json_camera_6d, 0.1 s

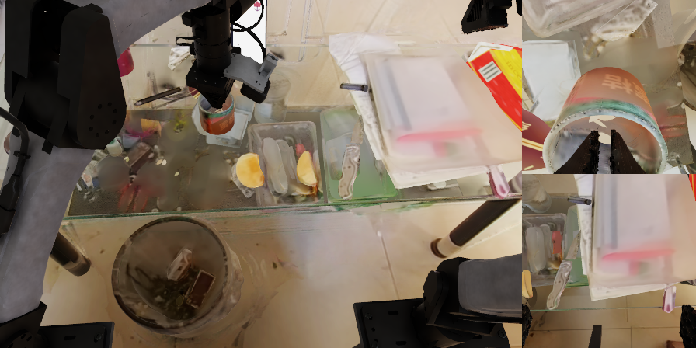R 290 -177 429, -5 7 100, 100 -2 6, 94. L -81 -134 675, -4 54 84, -26 81 -53, 10. Camera 558, 5 -54 -84
{"right": {"position": [0.290, -0.177, 0.429], "rotation": [-0.025, -0.997, 0.072, 0.998, -0.021, 0.055], "gripper": 0.094}, "left": {"position": [-0.081, -0.134, 0.675], "rotation": [0.965, 0.240, -0.105, -0.259, 0.806, -0.532], "gripper": 0.010}}

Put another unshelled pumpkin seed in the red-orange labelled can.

{"right": {"position": [0.290, -0.177, 0.429], "rotation": [-0.025, -0.997, 0.072, 0.998, -0.021, 0.055], "gripper": 0.094}, "left": {"position": [-0.081, -0.142, 0.669], "rotation": [0.981, 0.182, -0.072, -0.193, 0.830, -0.523], "gripper": 0.000}}
